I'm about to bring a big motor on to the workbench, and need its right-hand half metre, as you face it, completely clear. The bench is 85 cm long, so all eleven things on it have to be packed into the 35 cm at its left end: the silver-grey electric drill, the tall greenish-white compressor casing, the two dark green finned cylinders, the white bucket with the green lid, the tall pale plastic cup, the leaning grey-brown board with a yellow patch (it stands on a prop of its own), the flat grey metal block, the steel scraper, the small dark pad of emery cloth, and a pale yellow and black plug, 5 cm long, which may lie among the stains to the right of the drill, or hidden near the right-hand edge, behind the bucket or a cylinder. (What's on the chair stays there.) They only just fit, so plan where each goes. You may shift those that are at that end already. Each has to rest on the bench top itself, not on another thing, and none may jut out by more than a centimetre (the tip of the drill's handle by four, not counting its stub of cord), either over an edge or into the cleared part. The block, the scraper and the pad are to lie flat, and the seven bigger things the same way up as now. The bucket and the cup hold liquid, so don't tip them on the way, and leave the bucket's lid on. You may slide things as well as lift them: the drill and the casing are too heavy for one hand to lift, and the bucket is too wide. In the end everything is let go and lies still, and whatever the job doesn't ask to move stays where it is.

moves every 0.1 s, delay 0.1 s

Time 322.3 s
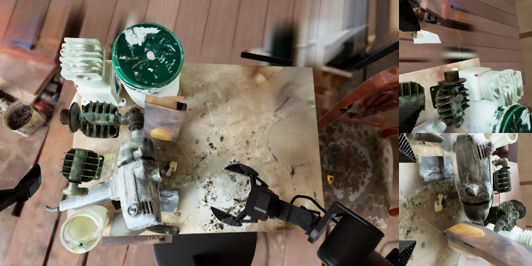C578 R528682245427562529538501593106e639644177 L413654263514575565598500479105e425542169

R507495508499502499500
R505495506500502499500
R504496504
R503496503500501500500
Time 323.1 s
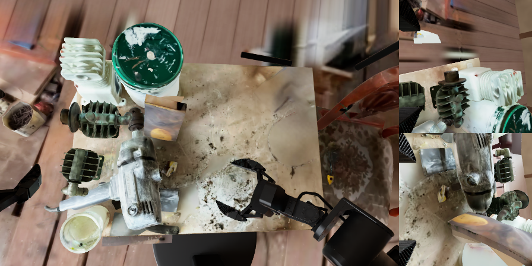C578 R532680249430564532542500591106e638645178 L413654263514575565598500479105e425542169

R501498501
hold
hold
hold
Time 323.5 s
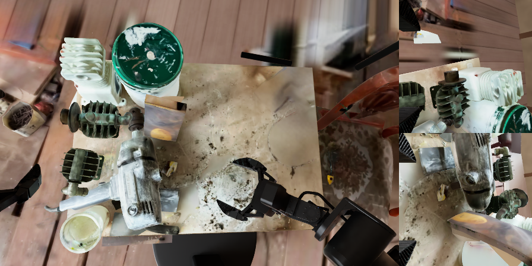C578 R532680249430564532542500591106e637645178 L413654263514575565598500479105e425542169

hold
hold
hold
hold
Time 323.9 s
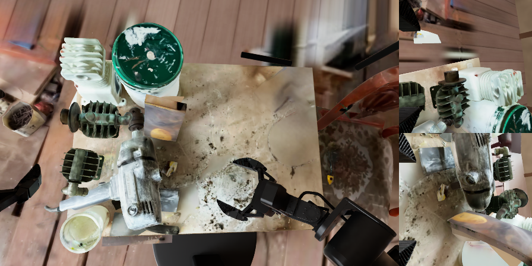C578 R532680249430564532542500591106e637645178 L413654263514575565598500479105e425542169

hold
hold
hold
hold
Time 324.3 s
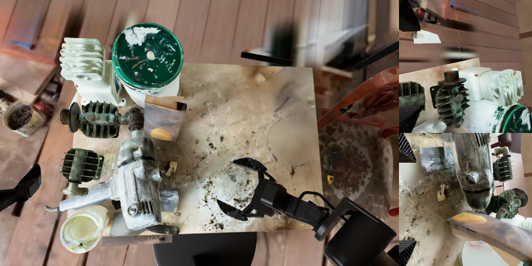C578 R532680249431564532542500591106e637645178 L413654263514575565598500479105e425542169

hold
hold
hold
hold
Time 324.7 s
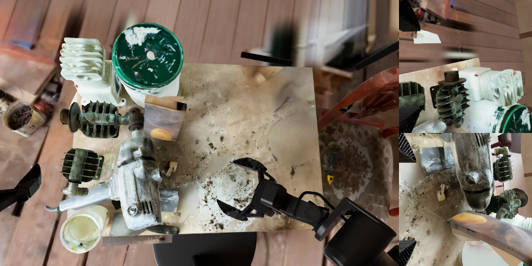C578 R532680249430564532542500591106e637645178 L413654263514575565598500479105e425542169

done
